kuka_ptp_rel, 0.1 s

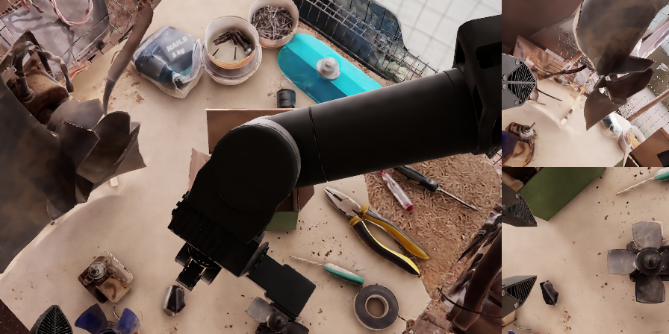R joints -89 -10 104 -96 35 -42 59, 314 103 98, 11 13 -98, -73 69 1, 60. L joints 79 34 10 -147 -18 9 27, 259 298 167, 96 5 -26, -15 -71 -69, 0. Camera 168 54 831, 36 -6 -93, -16 -99 0

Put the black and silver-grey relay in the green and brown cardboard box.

R: PTP_REL {A1 0.03, A2 1.39, A3 0.06, A4 1.18, A5 3.06, A6 -2.61, A7 -3.01}
R: GRIP(60.9)
